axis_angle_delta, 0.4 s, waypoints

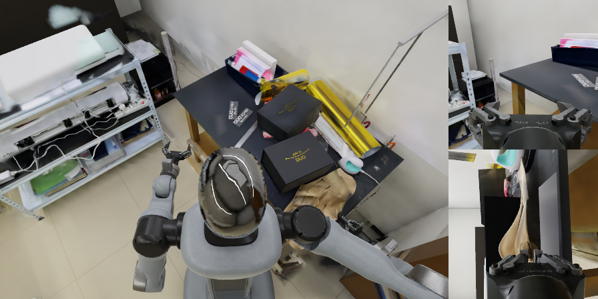R 152 -510 45, 86 45 -24, -22 -11 -97, 11. L 543 226 105, 95 -13 -27, -14 -99 -2, 102. Camera -198 20 1214, 53 -2 -85, -4 -100 -1

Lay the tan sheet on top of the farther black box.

right position: -0.8 -0.4 6.0; rotation: 0.48 -0.87 -0.02 11.2; gripper: 0.0
